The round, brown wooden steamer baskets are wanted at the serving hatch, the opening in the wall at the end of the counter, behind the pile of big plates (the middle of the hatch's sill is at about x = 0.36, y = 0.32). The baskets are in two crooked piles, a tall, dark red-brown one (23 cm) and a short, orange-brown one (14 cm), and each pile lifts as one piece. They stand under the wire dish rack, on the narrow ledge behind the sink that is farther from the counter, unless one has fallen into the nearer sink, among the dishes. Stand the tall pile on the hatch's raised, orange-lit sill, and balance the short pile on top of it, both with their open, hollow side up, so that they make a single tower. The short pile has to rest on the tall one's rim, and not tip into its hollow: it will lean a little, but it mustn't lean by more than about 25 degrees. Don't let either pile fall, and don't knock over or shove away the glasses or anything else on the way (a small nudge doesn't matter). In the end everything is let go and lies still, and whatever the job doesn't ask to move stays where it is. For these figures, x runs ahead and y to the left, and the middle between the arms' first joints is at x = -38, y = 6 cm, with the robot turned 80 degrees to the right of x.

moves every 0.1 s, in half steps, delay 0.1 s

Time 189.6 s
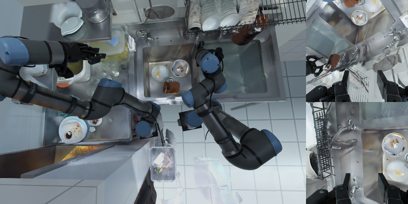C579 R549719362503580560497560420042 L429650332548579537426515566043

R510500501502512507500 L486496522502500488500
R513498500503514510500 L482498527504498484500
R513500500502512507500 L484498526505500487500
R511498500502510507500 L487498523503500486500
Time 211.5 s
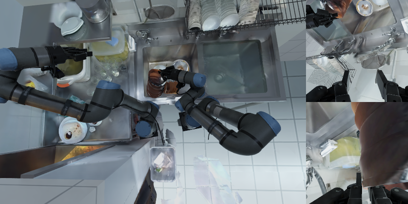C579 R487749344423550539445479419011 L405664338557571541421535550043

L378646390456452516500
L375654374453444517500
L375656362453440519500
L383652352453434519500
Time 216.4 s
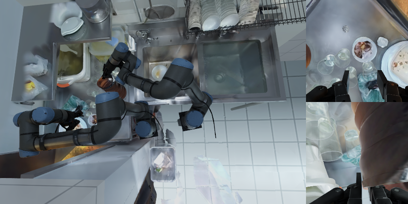C579 R376767342433560457539479410011 L354737263498600499430498428043

R500506500
R500508500
R500508500
R503506499
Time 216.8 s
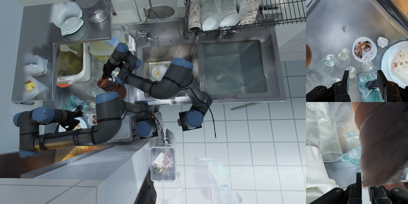C579 R376768342433560457539479410011 L354737263498600499430498428043

R503506499
R503506499
R500506500
R500508500
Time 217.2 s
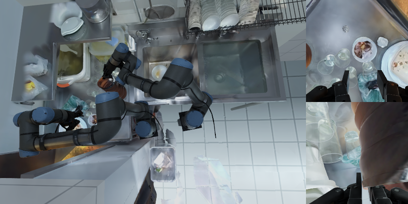C579 R376769342433560457539479410011 L354737263498600499430498428043

R500506500
R500506500
R500506500
R500508500
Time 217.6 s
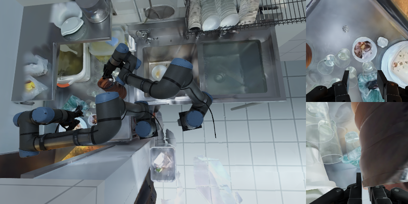C579 R376769342433560457539479410011 L354737263498600499430498428043

R500508500
R503508499
R503508499
R503508499
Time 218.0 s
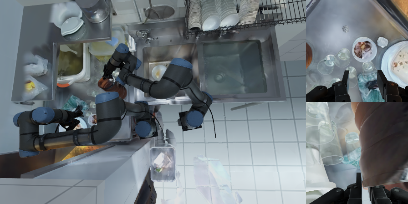C579 R376770342433560457539479410011 L354737263498600499430498428043

R500506500
R500506500
R500506500
R500506500
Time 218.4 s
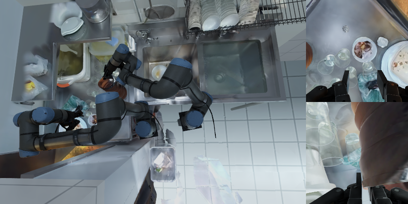C579 R376771342433560457539479410011 L354737263498600499430498428043

R500508500
R500500500
hold
hold
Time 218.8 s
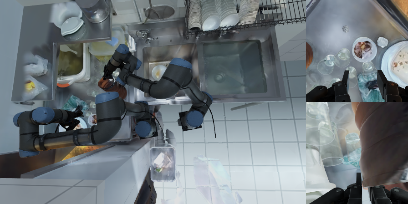C579 R376771342433560457539479410011 L354737263498600499430498428043

hold
hold
R500500500500500500532
R500500500500500500532
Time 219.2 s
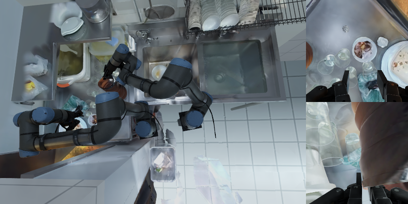C579 R376771342433560456539479410011 L354737263498600499430498428043

R500500500500500500532
R500498500500500500521
R500498500500500500507
R500496500
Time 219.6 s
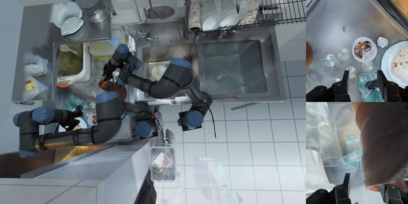C579 R376771342433560456539479410043 L354737263498600499430498428043

R507472505
R514448509
R519426513
R519426513
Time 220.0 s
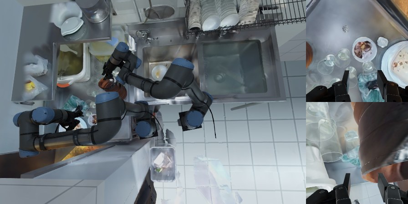C579 R378765343433560456539479410042 L354737263498600499430498428043

R512452508
R505480504
hold
hold
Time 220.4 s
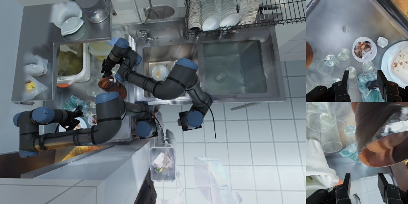C579 R380758345433560457539479410042 L354737263498600499430498428043

R506496502502502501500
R527488508504506501500
R559474515506514500500
R592462522506520500500
R618454525508528501500
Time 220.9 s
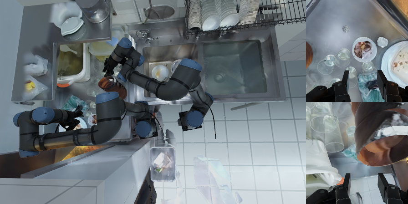C579 R386755346430561462535481408042 L354737263498600499430498428043

R644452526510534501500
R667452521512540502500
R684458515514542503500
R697468509513544505500
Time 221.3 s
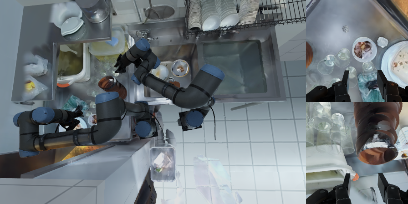C579 R413746350424562481514488402042 L354737263498600499430498428043

R700480499513546507500
R702492494512548508500
R695504485511546510500
R683514481509544510500
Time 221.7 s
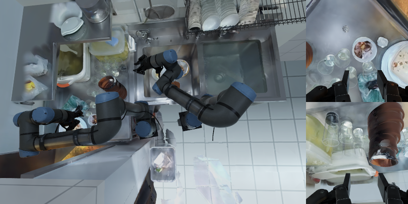C579 R449743350420559509486496401042 L354737263498600499430498428043

R668524477507540509500
R644526477507536509500
R618528479506530508500
R587524482504522508500
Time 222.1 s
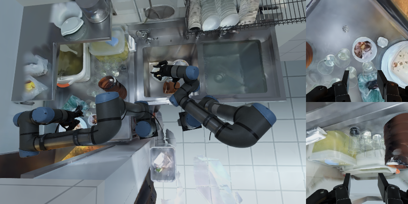C579 R478747346421553532462500407042 L354737263498600499430498428043

R555516490502514505500
R525508496501506503500
R507502498
hold
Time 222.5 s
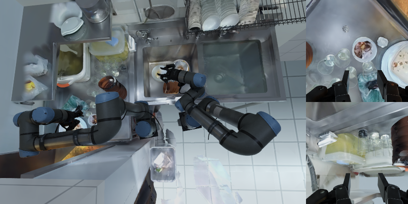C579 R487749344423550539455500411042 L354737263498600499430498428043

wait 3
L499502502500502500500
L502506507503506499500
L506510513506514496500
L510516520507522492500
L514520526510528491500
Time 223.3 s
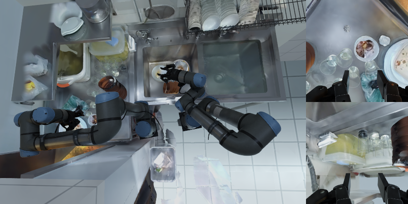C579 R487749344423550539455500411042 L355738264499600502427501432043

L516524533512534490500
L520526539515538486500
L522528544518544485500
L526530547520546486500
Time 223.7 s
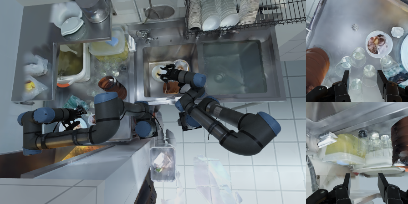C579 R487749344423550539455500411042 L358742270507599509414511450043

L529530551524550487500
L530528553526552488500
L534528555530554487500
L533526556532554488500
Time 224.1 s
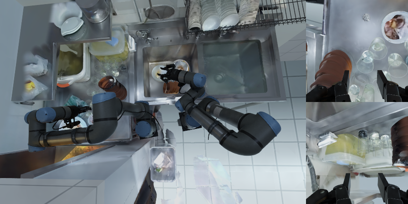C579 R487749344423550539455500411042 L363747279519596519404523482043

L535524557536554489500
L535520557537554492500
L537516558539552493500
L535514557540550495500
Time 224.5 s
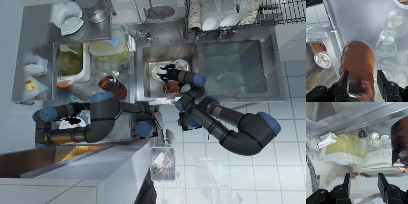C579 R487749344423550539455500411042 L369751289534589531406528520043

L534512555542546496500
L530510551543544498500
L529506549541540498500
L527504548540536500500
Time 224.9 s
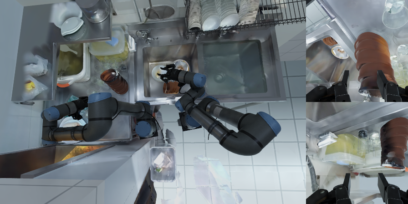C579 R487749344423550539455500411042 L375753299546579541418520553043

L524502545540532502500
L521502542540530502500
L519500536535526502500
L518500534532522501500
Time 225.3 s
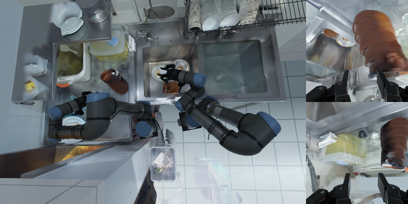C579 R487749344423550539455500411042 L379753307554568549430503572043

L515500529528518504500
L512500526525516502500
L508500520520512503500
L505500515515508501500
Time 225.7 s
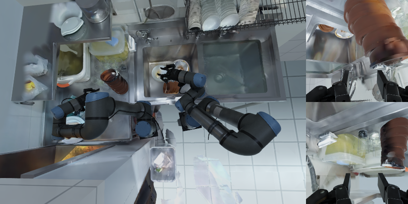C579 R487749344423550539455500411042 L382753312559560554439489578043

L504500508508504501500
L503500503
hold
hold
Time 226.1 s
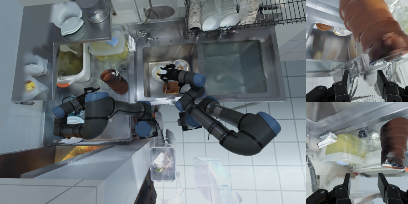C579 R487749344423550539455500411042 L382753313560558555441485579043

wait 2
L507504511
L512508521
L515512529
L515510529
L516510527
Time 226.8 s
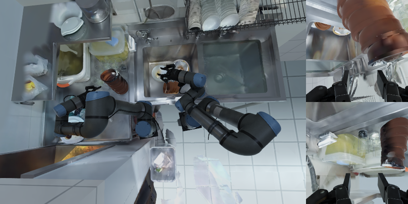C579 R487749344423550539455500411042 L384755317560558555441485579043

L516510527
L516510527
L516510527500498500500
L508508518
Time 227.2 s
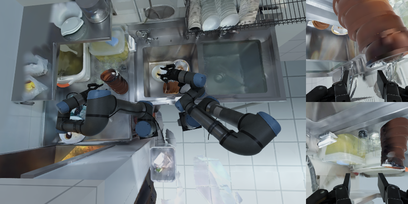C579 R487749344423550539455500411042 L387756321560558555441485579043

L508508518
L512506521
L516510527
L516510527
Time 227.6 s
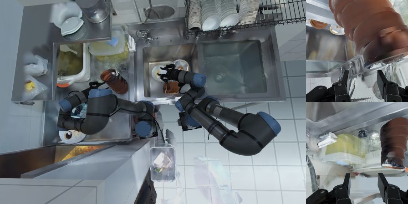C579 R487749344423550539455500411042 L389758325560558556441485579043

L516510527
L515510529
L516512527
L514512526
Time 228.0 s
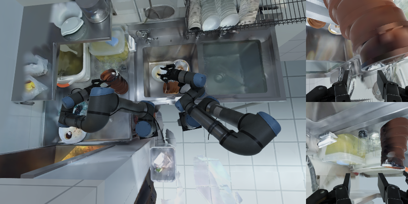C579 R487749344423550539455500411042 L392760330560558556441485579043

L509508516
L510508514
L510510512
L514514514
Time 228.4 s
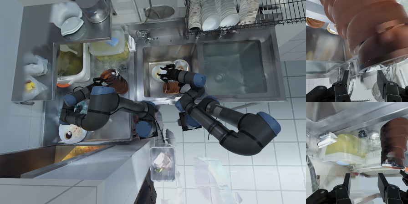C579 R487749344423550539455500411042 L394761333560558556441485579043

L511512510
L509512510
L509510510
L507510509
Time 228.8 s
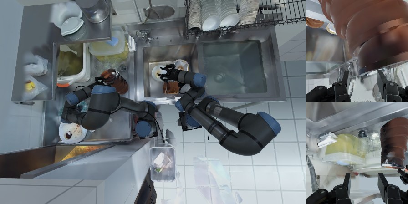C579 R487749344423550539455500411042 L396763335560558556441485579043

L508508507
L506506506
L506506506
L506506506
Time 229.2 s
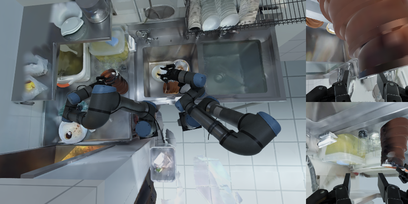C579 R487749344423550539455500411042 L398764337560558556441485579043

L504506506
L505504504
L503504503
L503504503
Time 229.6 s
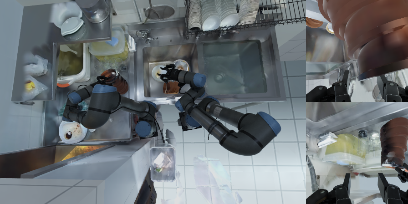C579 R487749344423550539455500411042 L399765338560558556441485579043

L502504505
L502504505
L503504503
L503504503
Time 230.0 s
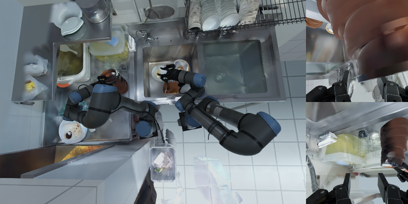C579 R487749344423550539455500411042 L399766338560558556441485579043

L503504503
L503504503
L503504503
L503504503
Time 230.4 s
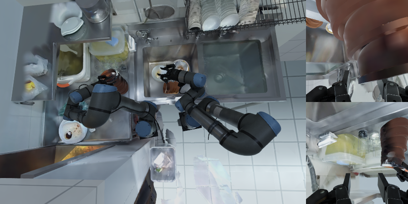C579 R487749344423550539455500411042 L400766339560558556441485579043

L503504503
L503504503
L501504503500498500460
L501502503500498500460
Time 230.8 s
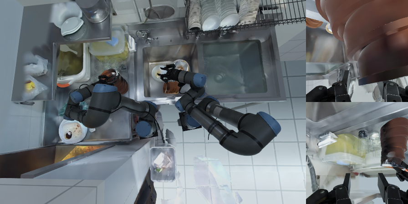C579 R487749344423550539455500411042 L400767339560558556441485579043

L500500500500498500460
L498498499500500500472
L499500497500500500486
L499500497500500500487
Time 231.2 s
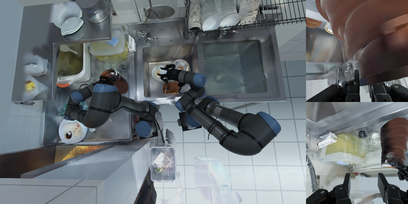C579 R487749344423550539455500411042 L400767339559558556440485579014

L500500500500500500487
L500500500500500500487
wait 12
L500496500
L500490500
L500480500
L500474500
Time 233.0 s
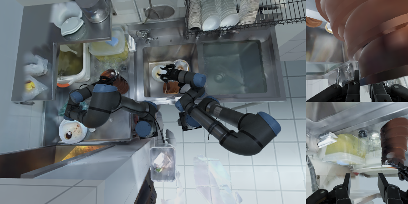C579 R487749344423550539455500411042 L400766339559557556440485579014

L500468500
L500464500
L497460501
L499460502
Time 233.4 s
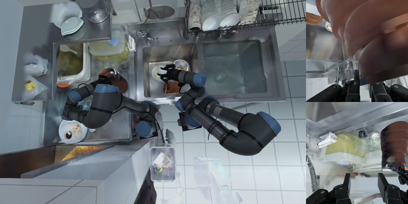C579 R487749344423550539455500411042 L401761339559557556440485579013

L500474500
L500486500
hold
hold
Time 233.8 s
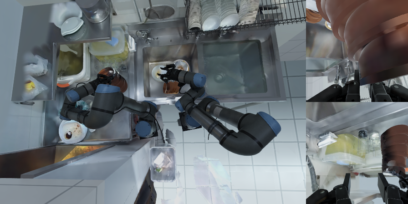C579 R487749344423550539455500411042 L400757339559557556440485579013

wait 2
L503486497500486500490
L505474493500472500490
L508466490500462500490
L506466489500464500490
L508466490500464500490
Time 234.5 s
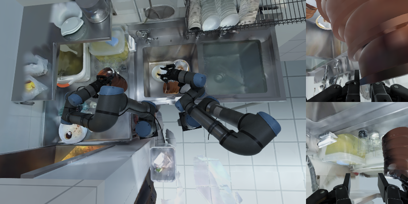C579 R487749344423550539455500411042 L401752338549558565428485568013

L506464489500462500490
L508466490500462500490
L506466489500462500490
L506466489500464500490
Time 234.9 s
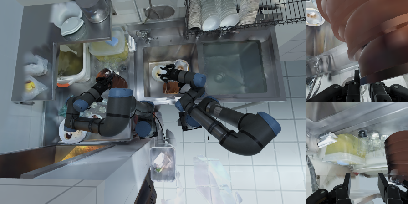C579 R487749344423550539455500411042 L403746336533558575414485549013

L506464489500464500490
L504464489500464500490
L500466487500462500490
L495464483502462501490
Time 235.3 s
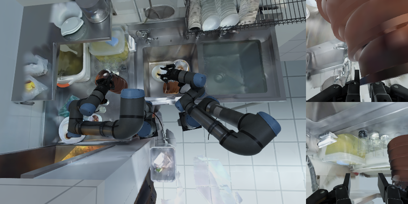C579 R487749344423550539455500411042 L403740334515558580405485529013

L492464482503462499490
L484462479501464498490
L478462477501464498490
L471460475500464500490
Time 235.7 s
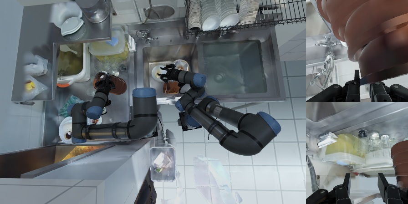C579 R487749344423550539455500411042 L402733330496558582401486505013

L468460471500462500490
L460456469500462500490
L457456466500462500490
L449456465499464502490
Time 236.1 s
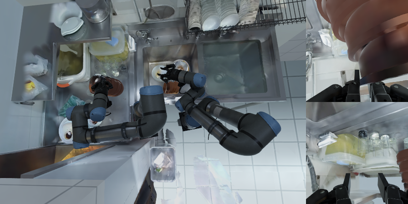C579 R487749344423550539455500411042 L396726325477558578403486482013

L445456463499464502490
L440456459500464500490
L440458459500466500490
L440458459500466500490
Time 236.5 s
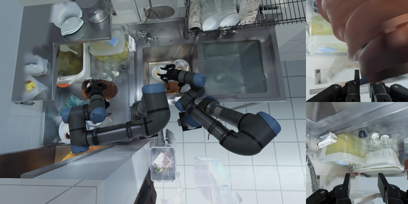C579 R487749344423550539455500411042 L386718318460558571409486461013

L441458462500466500490
L440456459500464500490
L442456460500466500490
L440456459500466500490
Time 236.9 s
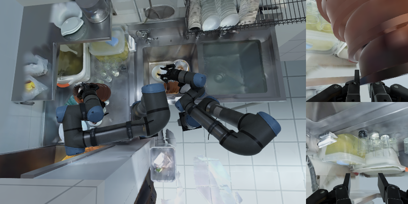C579 R487749344423550539455500411042 L375710311445558560420485442013

L441458462500466500490
L441458462500466500490
L441458462500466500490
L440458459502466501490
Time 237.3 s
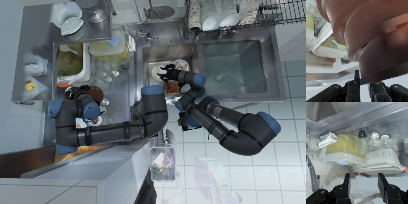C579 R487749344423550539455500411042 L365702304434558547434486426013

L440456459502466501490
L442458460500466500490
L441456462500466500490
L462474476500478500490
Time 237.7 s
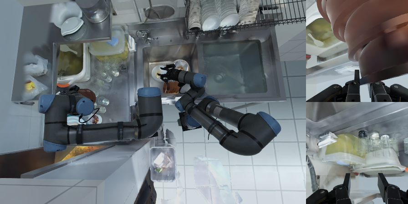C579 R487749344423550539455500411042 L354694296425558532452486413013

L483488489500490500490
hold
hold
hold
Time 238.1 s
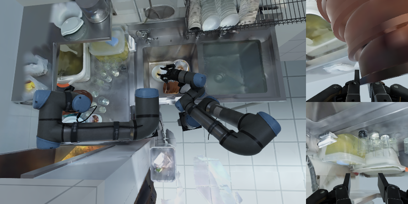C579 R487749344423550539455500411042 L351692294423558527458486410013

hold
L490504492500496500490
L472518471502486494490
L445538440504470489490
L422558404504454482490
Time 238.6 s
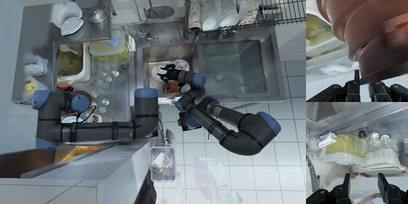C579 R487749344423550539455500411042 L348694291423560523463487408013

L407574375505438480490
L400588347505426480490
L401600326504416482490
L411604309501410485490
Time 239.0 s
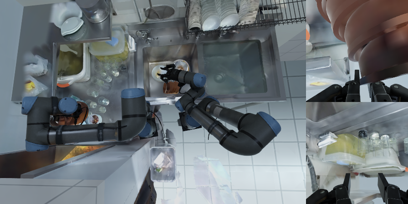C579 R487749344423550539455500411042 L331708268427568495500493400013

L427606302498406489490
L444602299494406494490
L461596306488408498490
L477588315484412503490
